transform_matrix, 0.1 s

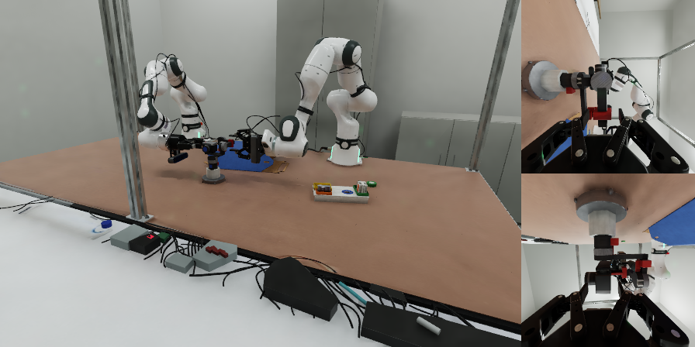R 561 -13 170, -9 100 0, -100 -9 1, 65. L 484 85 173, 9 -100 0, 0 0 100, 65. Camera 1665 804 487, -85 -41 -32, -43 90 0
right matrix: -0.006 -0.996 -0.093 0.561 0.004 -0.093 0.996 -0.013 -1.000 0.006 0.004 0.170; gripper: 0.065
left matrix: 0.996 0.005 0.092 0.484 0.092 -0.004 -0.996 0.085 -0.004 1.000 -0.004 0.173; gripper: 0.065

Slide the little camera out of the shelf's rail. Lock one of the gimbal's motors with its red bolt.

right matrix: -0.006 -0.996 -0.093 0.561 0.004 -0.093 0.996 -0.012 -1.000 0.005 0.005 0.170
left matrix: 0.995 -0.004 0.095 0.485 0.095 -0.002 -0.995 0.084 0.004 1.000 -0.002 0.171
